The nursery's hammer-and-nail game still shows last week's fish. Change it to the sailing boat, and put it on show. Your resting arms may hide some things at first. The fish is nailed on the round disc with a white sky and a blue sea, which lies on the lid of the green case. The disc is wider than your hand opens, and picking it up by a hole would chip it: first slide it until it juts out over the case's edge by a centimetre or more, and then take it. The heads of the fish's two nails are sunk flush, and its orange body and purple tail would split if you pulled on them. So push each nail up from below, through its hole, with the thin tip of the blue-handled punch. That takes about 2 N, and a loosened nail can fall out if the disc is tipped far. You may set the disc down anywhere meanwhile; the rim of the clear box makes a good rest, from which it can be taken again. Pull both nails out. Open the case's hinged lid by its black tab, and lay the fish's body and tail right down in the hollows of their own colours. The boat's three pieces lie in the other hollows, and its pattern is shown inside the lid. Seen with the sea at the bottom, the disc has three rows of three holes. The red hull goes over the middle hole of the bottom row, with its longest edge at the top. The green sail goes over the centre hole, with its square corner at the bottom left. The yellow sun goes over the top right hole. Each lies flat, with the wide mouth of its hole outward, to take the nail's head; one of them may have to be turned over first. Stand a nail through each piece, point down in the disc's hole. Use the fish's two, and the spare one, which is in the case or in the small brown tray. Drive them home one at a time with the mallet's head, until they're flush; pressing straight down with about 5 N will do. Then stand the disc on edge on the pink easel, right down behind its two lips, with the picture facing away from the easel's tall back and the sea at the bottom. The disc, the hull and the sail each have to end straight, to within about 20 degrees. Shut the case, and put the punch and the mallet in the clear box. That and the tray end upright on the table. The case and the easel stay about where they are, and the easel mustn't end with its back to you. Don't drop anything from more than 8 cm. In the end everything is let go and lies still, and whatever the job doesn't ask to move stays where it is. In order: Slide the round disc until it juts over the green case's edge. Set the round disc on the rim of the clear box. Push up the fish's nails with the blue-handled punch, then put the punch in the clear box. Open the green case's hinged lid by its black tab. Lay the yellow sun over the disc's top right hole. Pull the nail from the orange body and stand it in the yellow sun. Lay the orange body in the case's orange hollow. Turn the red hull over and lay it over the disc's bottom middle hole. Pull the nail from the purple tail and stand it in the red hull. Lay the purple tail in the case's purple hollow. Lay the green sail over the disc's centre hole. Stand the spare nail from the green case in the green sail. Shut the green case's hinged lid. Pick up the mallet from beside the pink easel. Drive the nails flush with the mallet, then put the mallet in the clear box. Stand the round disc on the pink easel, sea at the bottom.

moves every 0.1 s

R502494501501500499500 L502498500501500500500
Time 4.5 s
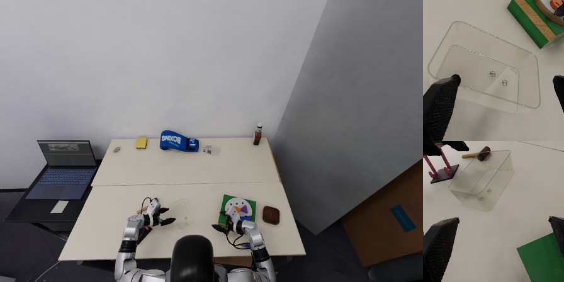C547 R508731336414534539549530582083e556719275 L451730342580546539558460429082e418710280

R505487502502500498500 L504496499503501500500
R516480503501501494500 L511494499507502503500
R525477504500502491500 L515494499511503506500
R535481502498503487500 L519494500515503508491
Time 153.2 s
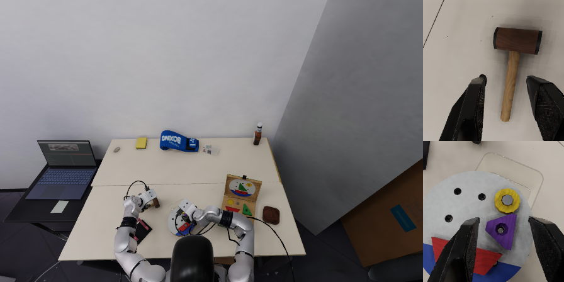C547 R469728342446572544561498579045e534695314 L414740362510590542558529424035e419692297

R496497495505516509500
R496497495504510506500e495522493
R497498497503508504500e494521493
R499499499503507503500
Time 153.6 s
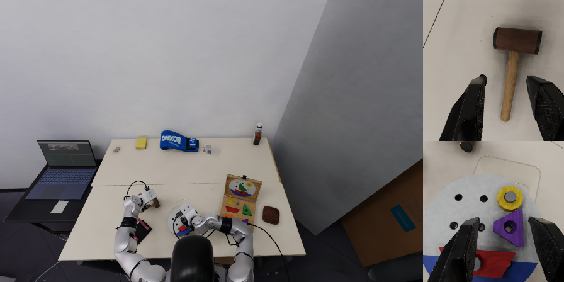C547 R469729341449568553572501569045e534703311 L414740362510590542558529424035e419692297

R501500501504507502500
R499500501504505503500
R497498502503503503500
R496498500502500502500
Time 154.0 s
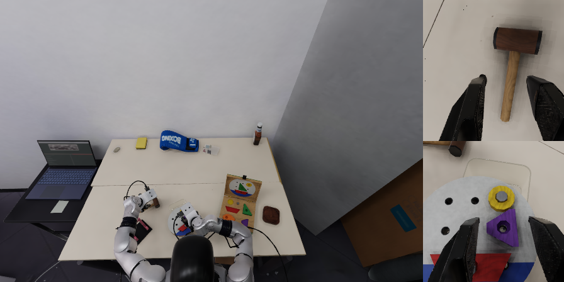C547 R470730342452565558577500564045e534706309 L414740362510590542558529424035e419692297

R496498498e497506498
R496498497e497506498
R497497498
R497496499
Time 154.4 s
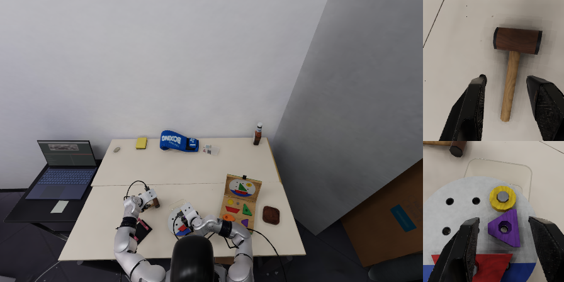C547 R470730342451565558577501564045e533707309 L414740362510590542558529424035e419692297

R497498499
R498498499
R498499499
hold
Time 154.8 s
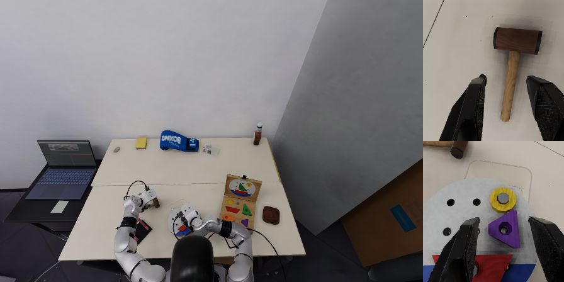C547 R469730342451564559577500564045e533707309 L414740362510590542558529424035e419692297

hold
hold
hold
R502505500
R503508500499500499500
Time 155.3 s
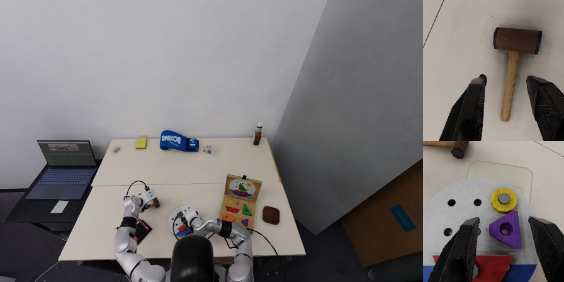C547 R469730342450564558576500565045e533707309 L414740362510590542558529424035e419692297

R502508499
R502508499
R502510500
R501510500500499500500
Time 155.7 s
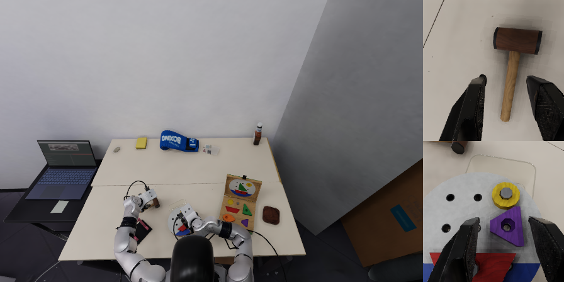C547 R469732341450565558576500565045e533708308 L414740362510590542558529424035e419692297

R500510501
R500509500
R500506501
R499504501500500501500
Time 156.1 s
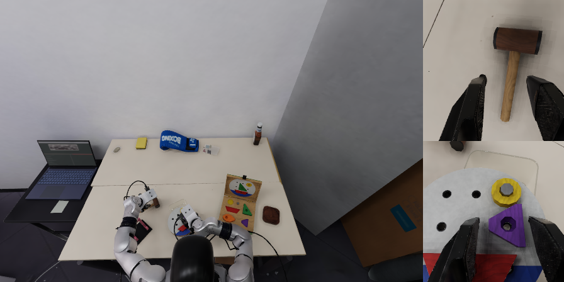C547 R469734341450564558575500566045e534709307 L414740362510590542558529424035e419692297

R500502501e499505497
hold
hold
hold
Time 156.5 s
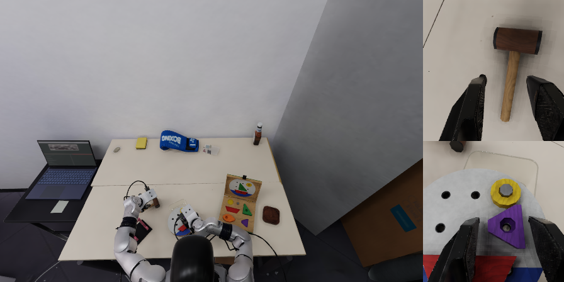C547 R469734342449564558575500566045e534710307 L414740362510590542558529424035e419692297

hold
hold
hold
R500501499500500499460
R500501499500500499460
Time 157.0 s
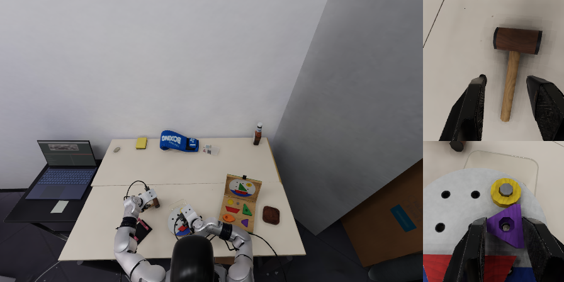C547 R469735342449564558575500566031e534710307 L414740362510590542558529424035e419692297

R500501500500500499470
R500501500500500500470
R500501500500500500470
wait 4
R500497500
R499493501501499501490
R500486501
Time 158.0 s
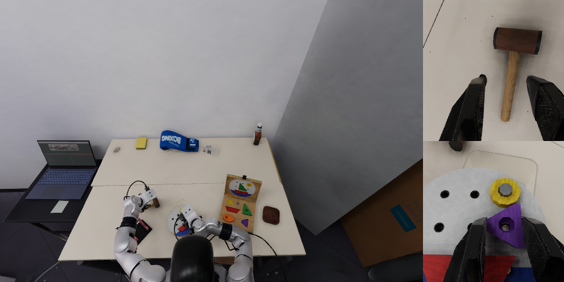C547 R469734342449564558575500566031e534710307 L414740362510590542558529424035e419692297

R500480502502500501490
R506477501501502501490
R511477501500504501490
R523481503502507503490
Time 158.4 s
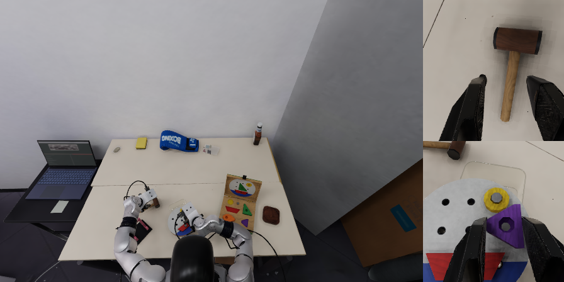C547 R472728343451563560577499563031e535708308 L414740362510590542558529424035e419692297

R532485505504511504490
R527490505504509504490e515510489
R526492504503510504490e513511486
R532496505504511503490
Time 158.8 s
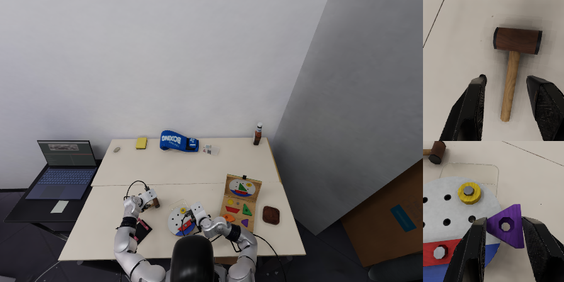C547 R482727343457561567584501554031e541711303 L414740362510590542558529424035e419692297

R541498507505514502490
R541499505504515502490
R541499504503515503490
R541500503503515502490
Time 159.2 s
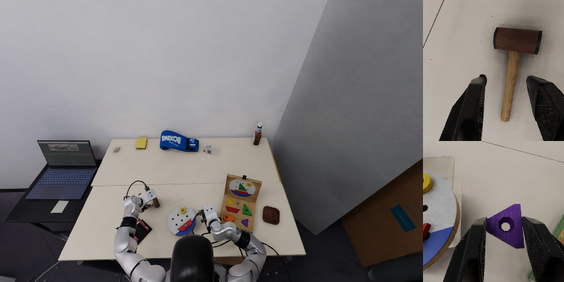C547 R497730344470559575593500538031e549713296 L414740362510590542558529424035e419692297

R527497503503510502490
R526497502502510502490
R532500501501512501490
R542503500500515500490
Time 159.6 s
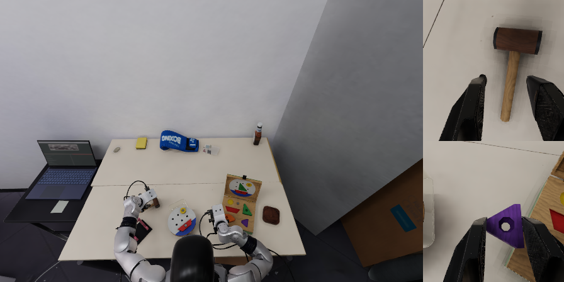C547 R508731344480559578597501524031e554714289 L414740362510590542558529424035e419692297

R542501499501515500490
R543500498501516500490e513501476
R540499498501515501490e510501477
R541498497501515500490
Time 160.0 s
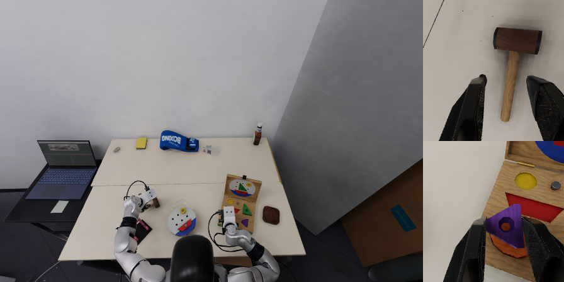C547 R523733343495561579600501506031e559714281 L414740362510590542558529424035e419692297

R542499494500515499490
R540499493500515499490
R535501492499515501490
R530502492499513501490
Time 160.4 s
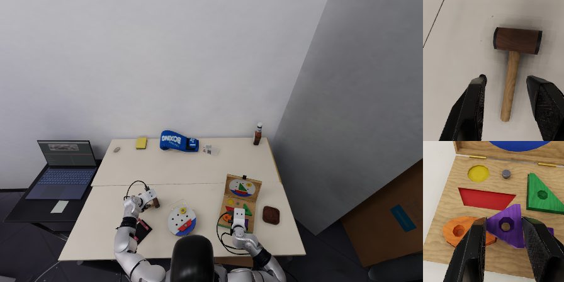C547 R536735340509562578599500488031e562712274 L414740362510590542558529424035e419692297

R525503492499511501490
R521502494499509500490
R514500496500506500490
R510502497500504500490
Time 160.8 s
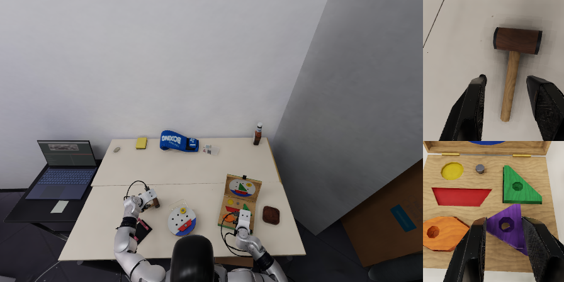C547 R542736338516563576598500479031e563712271 L414740362510590542558529424035e419692297

R508505496499503499490
R507506496
R507506496499503499490
R507506496
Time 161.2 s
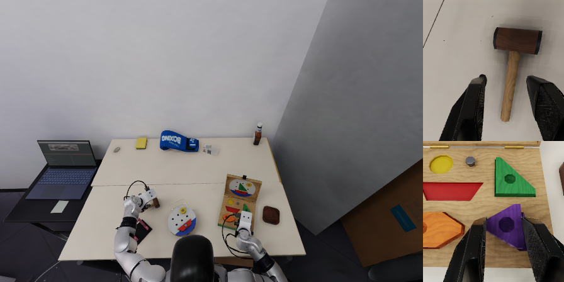C547 R544738337518564574597500476031e563712269 L414740362510590542558529424035e419692297

R506505497499503500490
R505504499500501499490
R503502502502500499490
R502502501
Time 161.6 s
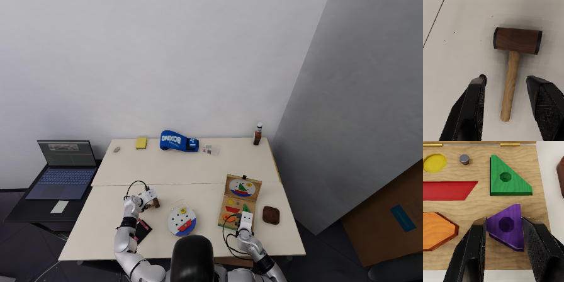C547 R545739337519564574597500475031e563712268 L414740362510590542558529424035e419692297

hold
hold
hold
hold
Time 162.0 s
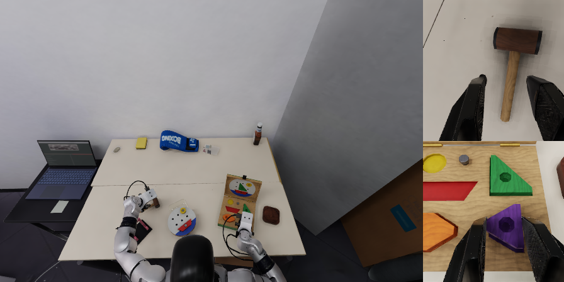C547 R545740337520564575597499475031e563712268 L414740362510590542558529424035e419692297

hold
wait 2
R500502499499500500490
R501505498
R501506497498500500490
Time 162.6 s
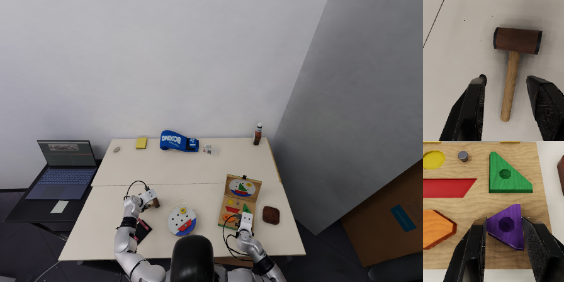C547 R545741336519564574597499475031e563712267 L414740362510590542558529424035e419692297

R502507498
R501506500
R501504501501500500490
R501502502
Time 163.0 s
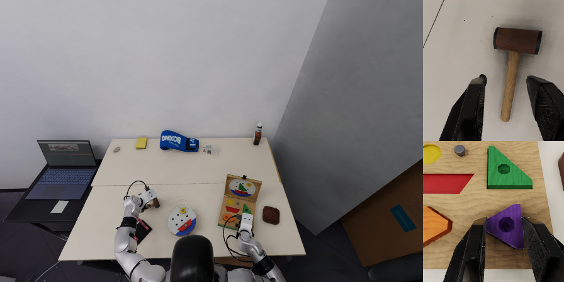C547 R546742336519564574597499476031e563713267 L414740362510590542558529424035e419692297

hold
hold
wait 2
R500501500
R500503500
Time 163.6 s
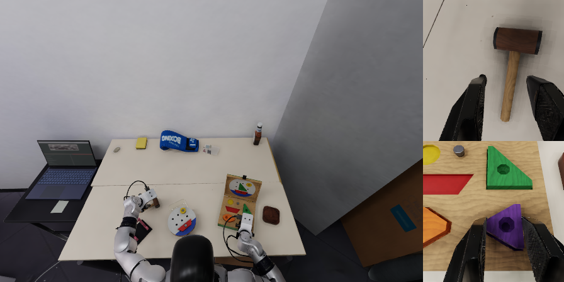C547 R546743336519564574597499475031e563713266 L414740362510590542558529424035e419692297

R500503500
R500503500
hold
hold
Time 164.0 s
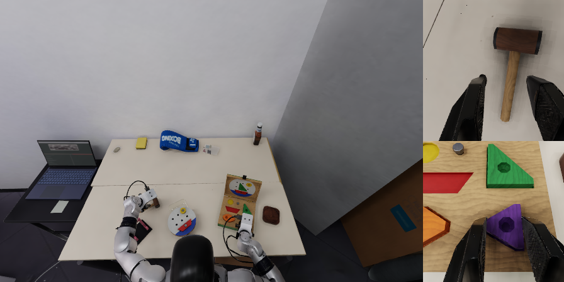C547 R546743336520564574597499475031e562713266 L414740362510590542558529424035e419692297

hold
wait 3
R500500501500499500514
R500500501500499500513
R500500500500500500511
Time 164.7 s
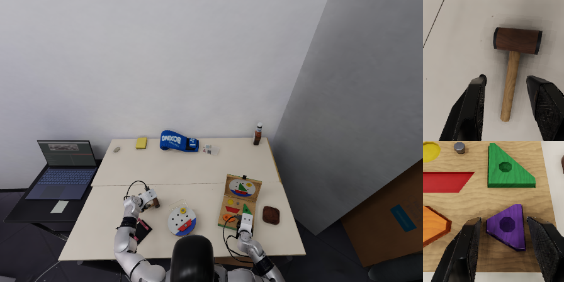C547 R546744336519564574597500476042e562713266 L414740362510590542558529424035e419692297

R501499500
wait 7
R500495502501499499500
R500490503502499499500
R502485504
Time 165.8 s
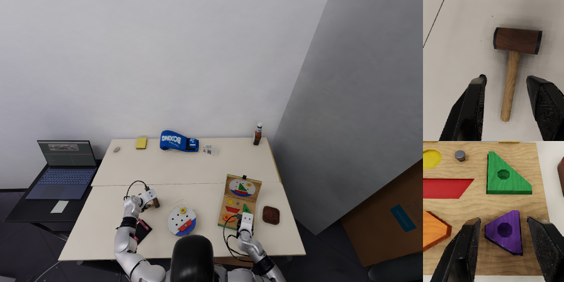C547 R546741337519563576597499476043e563712267 L414740362510590542558529424035e419692297

R504483503500501500500
R505484510500501500514
R504488515499501501514
R505495513499500501508
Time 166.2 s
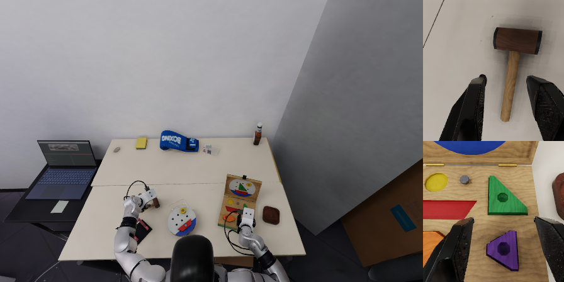C547 R547735341520562576597499476056e564710271 L414740362510590542558529424035e419692297

R507502510498501501512
R506504510498501501511
R505504511499501501506
R504506508
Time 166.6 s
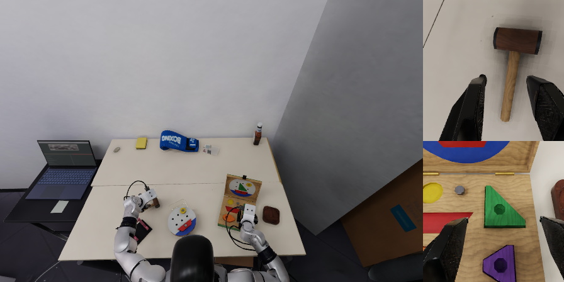C547 R549736345520563575597499475066e564710274 L414740362510590542558529424035e419692297

R504505507
R504503508
R504504507
R505506505
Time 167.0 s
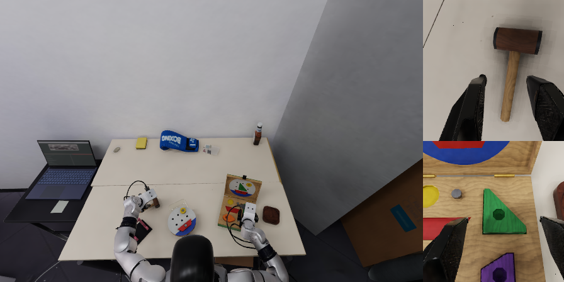C547 R550737347519564575597500475066e564710275 L414740362510590542558529424035e419692297

R503505503
R502502502
hold
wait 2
R500505500499501500500
